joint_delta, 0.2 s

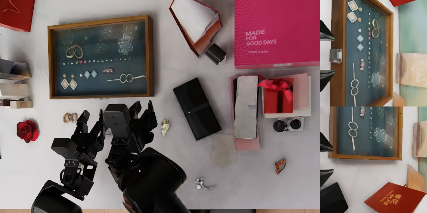R joints 19 -1 43 -115 -28 45 -57, 293 42 116, 64 2 -77, 4 -100 0, 28. L joints 47 19 -13 -109 15 -2 20, 266 222 71, 86 3 -50, 4 -100 0, 47. Camera 309 -216 876, -2 27 -96, 1 -96 -27

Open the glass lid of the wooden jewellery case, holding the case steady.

R500500500500500500500499 L459490494552501490490499
